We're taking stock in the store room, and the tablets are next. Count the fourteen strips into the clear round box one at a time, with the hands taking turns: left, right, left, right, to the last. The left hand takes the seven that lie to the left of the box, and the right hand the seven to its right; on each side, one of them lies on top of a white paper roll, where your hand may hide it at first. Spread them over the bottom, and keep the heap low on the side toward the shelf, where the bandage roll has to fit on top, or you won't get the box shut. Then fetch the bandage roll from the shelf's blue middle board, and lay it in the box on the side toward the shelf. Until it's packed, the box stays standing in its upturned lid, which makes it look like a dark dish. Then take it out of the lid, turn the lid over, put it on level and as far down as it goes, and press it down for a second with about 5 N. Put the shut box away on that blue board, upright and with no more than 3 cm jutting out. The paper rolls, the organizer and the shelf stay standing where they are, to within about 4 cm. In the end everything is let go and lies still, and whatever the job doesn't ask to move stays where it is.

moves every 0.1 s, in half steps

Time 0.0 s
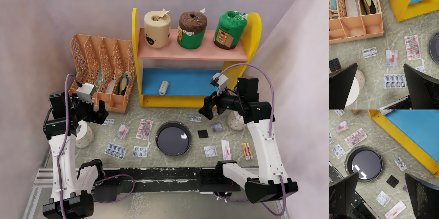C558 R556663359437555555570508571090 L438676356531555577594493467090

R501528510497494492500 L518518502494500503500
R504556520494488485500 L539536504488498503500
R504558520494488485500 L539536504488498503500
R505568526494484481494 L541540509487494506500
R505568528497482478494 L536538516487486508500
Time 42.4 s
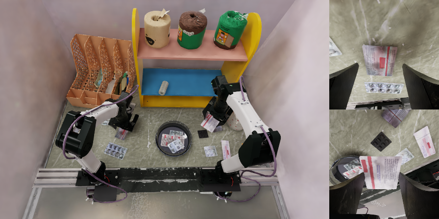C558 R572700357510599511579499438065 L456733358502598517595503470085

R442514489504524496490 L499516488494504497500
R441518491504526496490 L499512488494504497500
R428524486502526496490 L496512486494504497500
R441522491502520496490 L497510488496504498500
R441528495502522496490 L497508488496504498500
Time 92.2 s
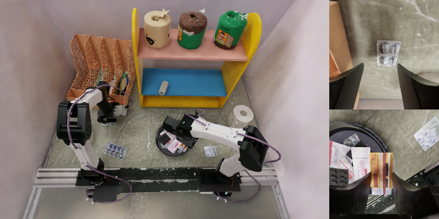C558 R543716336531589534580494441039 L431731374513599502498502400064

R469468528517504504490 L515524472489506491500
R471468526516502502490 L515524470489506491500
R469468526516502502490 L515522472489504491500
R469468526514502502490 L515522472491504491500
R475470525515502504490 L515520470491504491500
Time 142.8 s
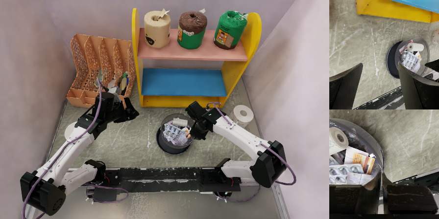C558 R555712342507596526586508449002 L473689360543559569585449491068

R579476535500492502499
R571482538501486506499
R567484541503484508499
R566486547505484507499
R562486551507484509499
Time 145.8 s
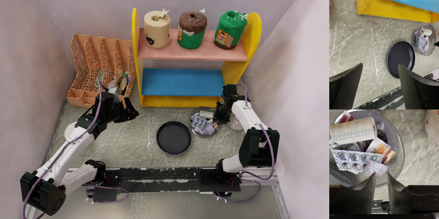C558 R583716365499596526596508474021 L473689360543559569585449491068

R422474503500442504505
R420478505500442504505
R420482505500442504505
R420482505498442504500
R420482507500442504500
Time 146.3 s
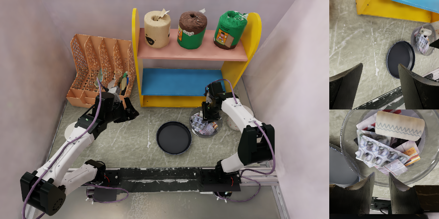C558 R569716366490597524599508508027 L473689360543559569585449491068

R420480507500442504500
R420482505500442504500
R420480505498442504500
R420480505498442504505
R420482503498442504505
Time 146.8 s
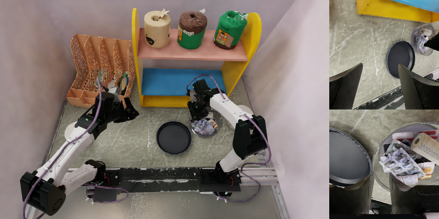C558 R556716368483597520592508538028 L473689360543559569585449491068

R422482501498440504505
R421482499496440504500
R422482501496440504500
R421482499496440504500
R427488496496440504500
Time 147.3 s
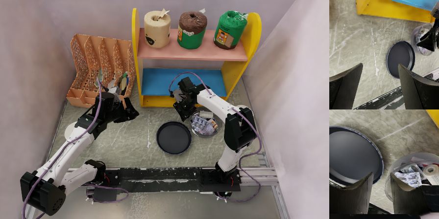C558 R539716370477597512572508569032 L473689360543559569585449491068

R433494494496440504500
R447508492496440504505
R459518493496440504505
R473530491496442504500
R479534496497444506500
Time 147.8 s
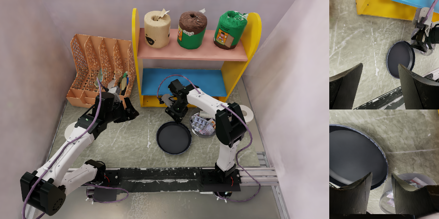C558 R532721369476597502546509588037 L473689360543559569585449491068

R482520498499456506500
R483522496499470508500
R487520493499482506500
R487524489497488506500
R488522487495492507500
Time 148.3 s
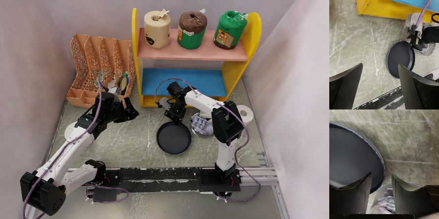C558 R532726370475597500534508594037 L473689360543559569585449491068

R488522487495494507500
R488518487495494507500
R488516487494494505500
R488516487494494505500
R490516485494494505500
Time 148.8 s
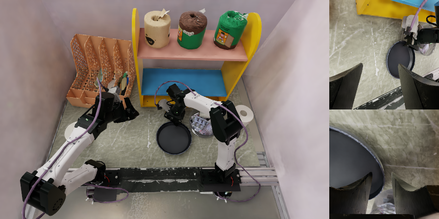C558 R531731370475597500533508594037 L473689360543559569585449491068

R492510485494494505500
R492504487494494505500
R491500489494494505500
R491498489494496505500
R492498487494496505500
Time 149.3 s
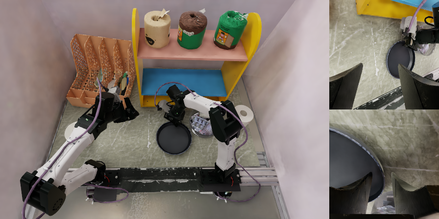C558 R531732370475597501533508594037 L473689360543559569585449491068

R492498487494496505500
R492498487494496505500
R495498489494496503500
R499498490
R501498494
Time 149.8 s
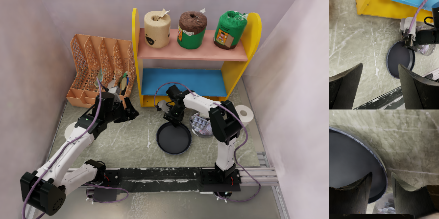C558 R530732369472596498531511594037 L473689360543559569585449491068

R504500496
hold
hold
hold
hold
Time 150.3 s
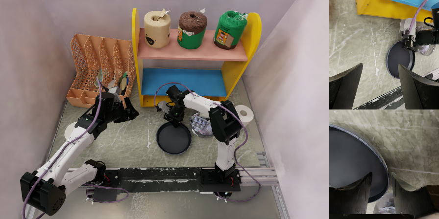C558 R530732368473596497531512594037 L473689360543559569585449491068

hold
R500498504
R498498504
R498498504
R498498504502500500481
R498498504502500500481
R498496504502500500468
R498496504502500500481
